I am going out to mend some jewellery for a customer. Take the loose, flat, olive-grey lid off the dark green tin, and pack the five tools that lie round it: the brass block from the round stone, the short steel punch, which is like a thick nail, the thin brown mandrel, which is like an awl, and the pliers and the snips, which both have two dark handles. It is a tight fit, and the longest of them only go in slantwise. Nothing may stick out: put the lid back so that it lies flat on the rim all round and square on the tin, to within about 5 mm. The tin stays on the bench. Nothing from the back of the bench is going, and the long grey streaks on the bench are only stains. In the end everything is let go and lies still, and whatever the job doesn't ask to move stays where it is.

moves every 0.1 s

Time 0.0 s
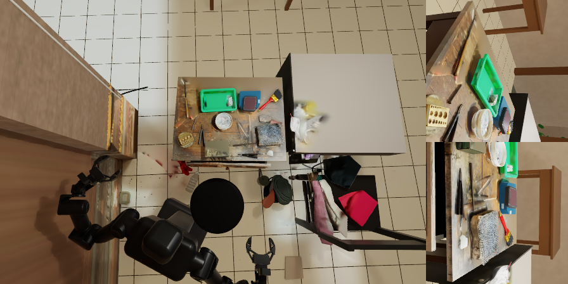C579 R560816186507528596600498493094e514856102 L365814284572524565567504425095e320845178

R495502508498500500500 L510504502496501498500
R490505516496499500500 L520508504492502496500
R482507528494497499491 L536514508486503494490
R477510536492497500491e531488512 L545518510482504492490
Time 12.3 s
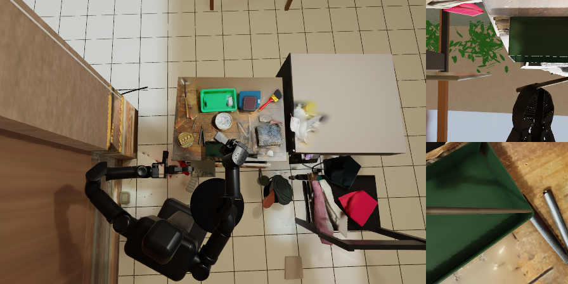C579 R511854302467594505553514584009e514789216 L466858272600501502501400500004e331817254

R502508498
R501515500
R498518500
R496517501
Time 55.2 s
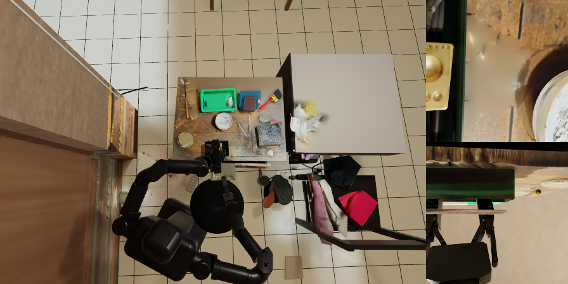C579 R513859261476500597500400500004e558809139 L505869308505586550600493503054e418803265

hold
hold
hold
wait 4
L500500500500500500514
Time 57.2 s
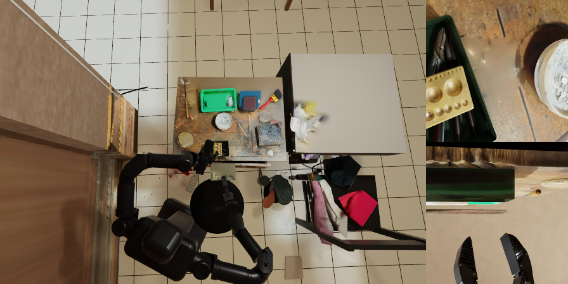C579 R513859261476500597500400500004e558809139 L493851301522588542591497459060e395790271

L471486483499530503500
L471486482499530503500
L471485483500530502500
L470486484500529502500
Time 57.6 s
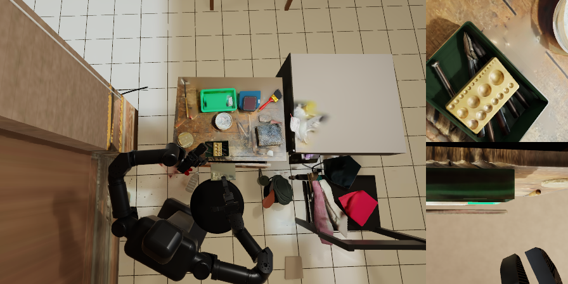C579 R513859261476500597500400500004e558809139 L482847295533589530569499427060e381786272

L471486483499529503500
L477488487499523502500
L483490492500517501500
L492495495500509501500
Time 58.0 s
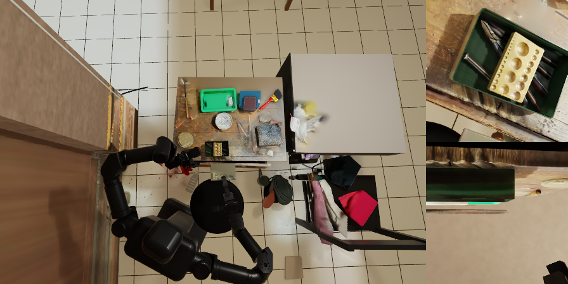C579 R513859261476500597500400500004e558809139 L472842289539591517539500408060e374784271

L499499497
L501501498
hold
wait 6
R496500508
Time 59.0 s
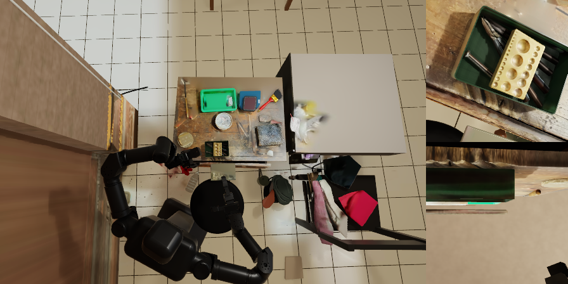C579 R513860262477501597500400501004e558809141 L472842289539591516538500407060e374784271

R492501515
R485500526
R482501534501499500498
R481499537
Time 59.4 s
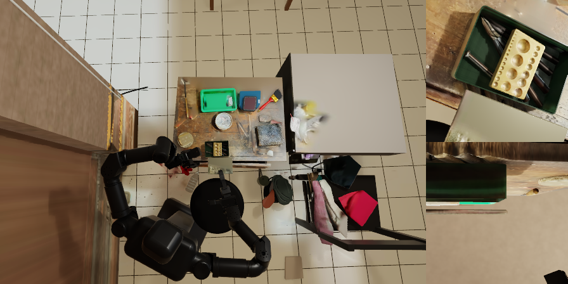C579 R508860273476500597500400500004e558810154 L472842289539591516538500407060e374784271

R485500535
R490499534500499500498
R493499533
R497499527
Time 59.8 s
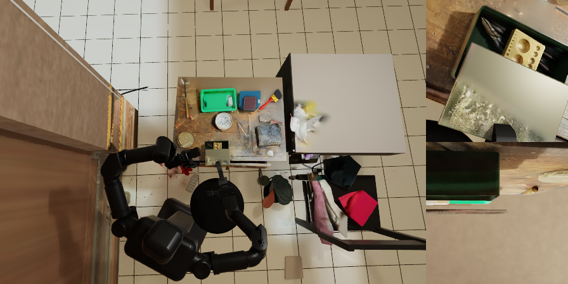C579 R505860286475500597500400500004e556810167 L472842289539591516538500407060e374784271

R497500519
R499501510
R498500503
hold
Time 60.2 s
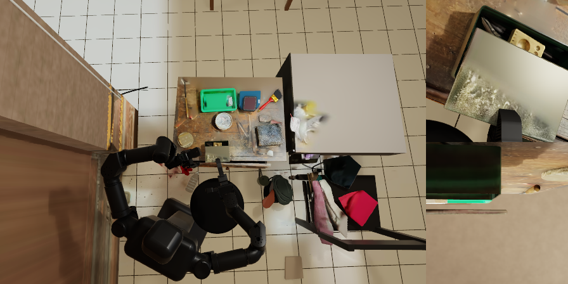C579 R505860290475500597500400500004e555811171 L472842289539591516538500407060e374784271

hold
R499503503
R499507506500499500498
R499508504
R500507502
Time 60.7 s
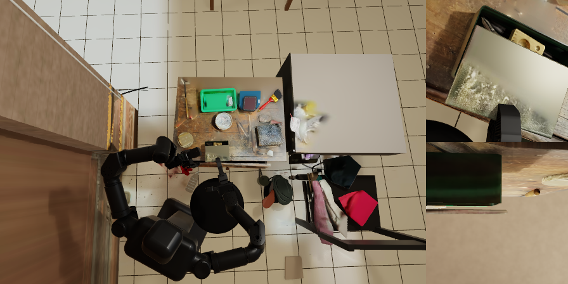C579 R505862291475500597500400500004e555812172 L472842289539591516538500407060e374784271

R499504501500499500514
R499501500500499500512
R499501500500500500509
hold
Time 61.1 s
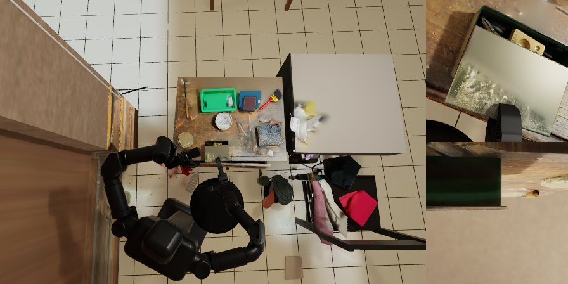C579 R504863291474500597500400500014e555812172 L472842289539591516538500407060e374784271

R499501492
R500501484
R501502480
R501501480
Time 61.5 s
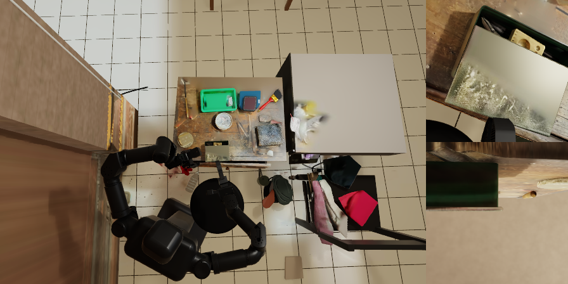C579 R504863286474500597500400500014e556812168 L472842289539591516538500407060e374784271

R500500487498502507505
R501500494495504515505
R499499496491507525513
R500499496488510532510
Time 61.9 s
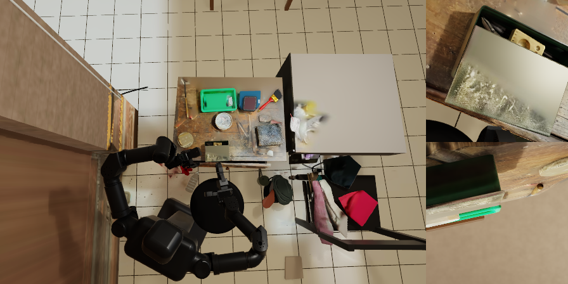C579 R506863283483504598528404509022e557813164 L472842289539591516538500407060e374784271

R498498496488510535516
R498497497488511535512
R499498501488511536517
R497498505488511538512
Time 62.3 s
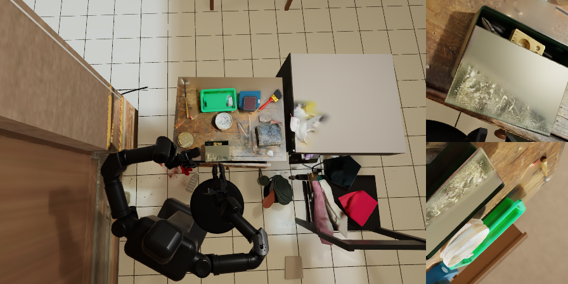C579 R505863282492515599569429516037e557816162 L472842289539591516538500407060e374784271

R500499507487512538517
R500498508487512537513
R499498509487512537518
R498499508487512537513
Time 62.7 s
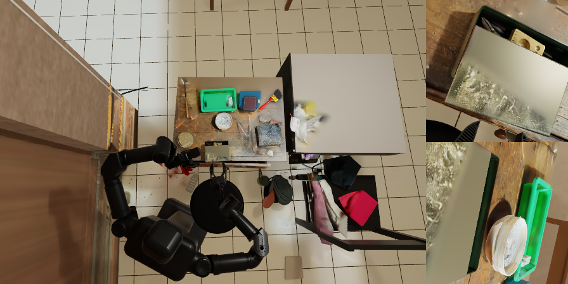C579 R505864285497532595598481509056e557817162 L472842289539591516538500407060e374784271

R499499505493507521508
R500498503499501505500
hold
hold
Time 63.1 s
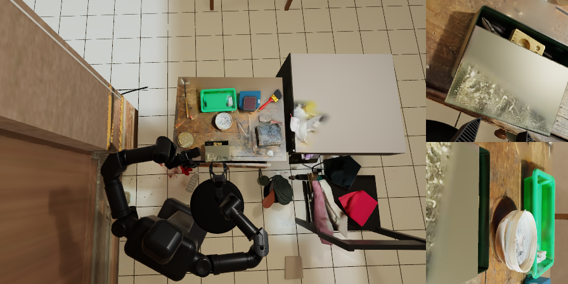C579 R505863286496537593600500505064e556817163 L472842289539591516538500407060e374784271

hold
hold
R499501503
R499501507
R499500511
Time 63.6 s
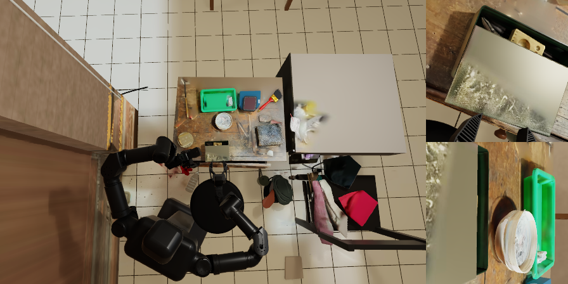C579 R505864288496537593600500504064e556818165 L472842289539591516538500407060e374784271

R499500514
R499499516
R499499517
R500499513
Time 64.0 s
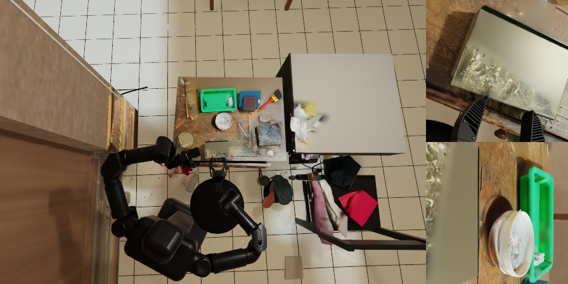C579 R504864293496538593600500504064e555818169 L472842289539591516538500407060e374784271

R500499508
R500499504
R499499502
hold
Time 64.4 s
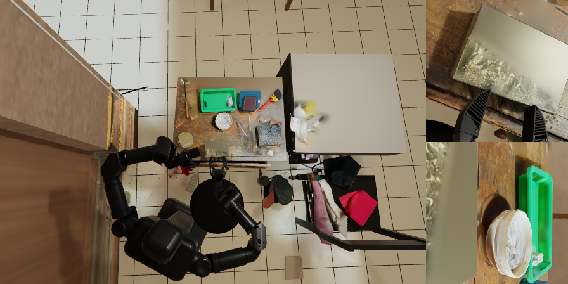C579 R504864295496537593600500504064e555818170 L472842289539591516538500407060e374784271

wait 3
R501497489
R501494478
R502493472
R500493471
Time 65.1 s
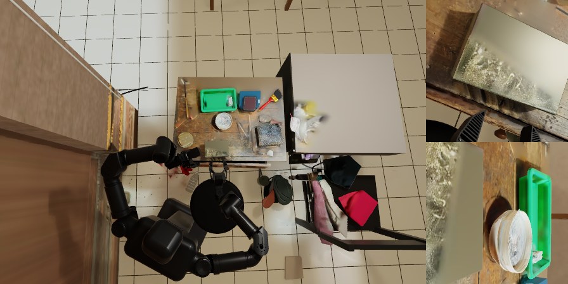C579 R505861287496537593600500504064e556817165 L472842289539591516538500407060e374784271

R500497482
R499500494
hold
hold
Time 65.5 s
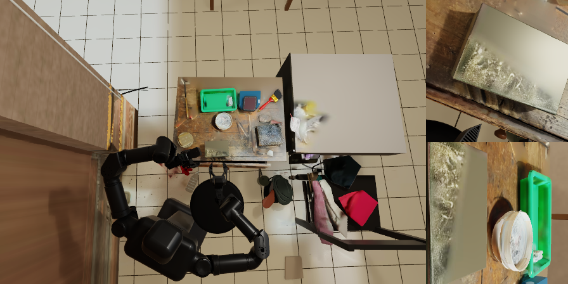C579 R505860284496537593600500505064e557816161 L472842289539591516538500407060e374784271

hold
hold
hold
hold
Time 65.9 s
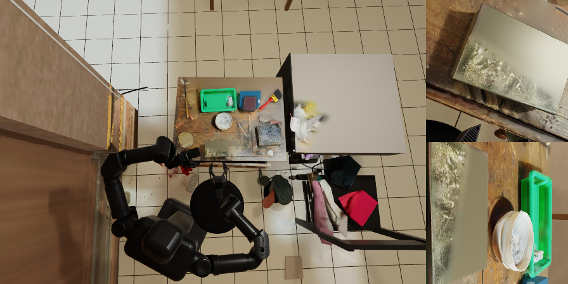C579 R505860284496537593600500505064e557816161 L472842289539591516538500407060e374784271

hold
hold
hold
hold
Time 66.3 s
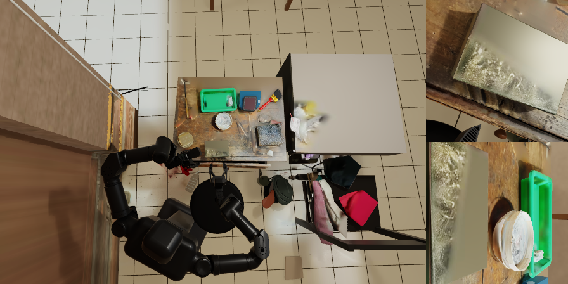C579 R505861284496537593600500505064e557816161 L472842289539591516538500407060e374784271

hold
hold
hold
hold
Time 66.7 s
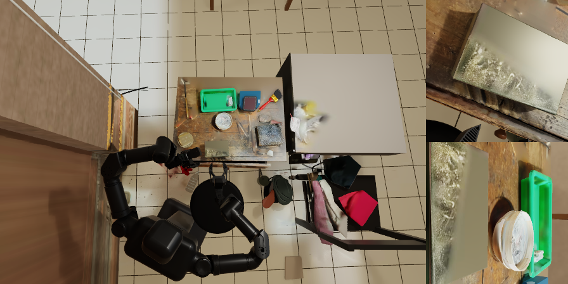C579 R505861284496537593600500505064e557816161 L472842289539591516538500407060e374784271

done
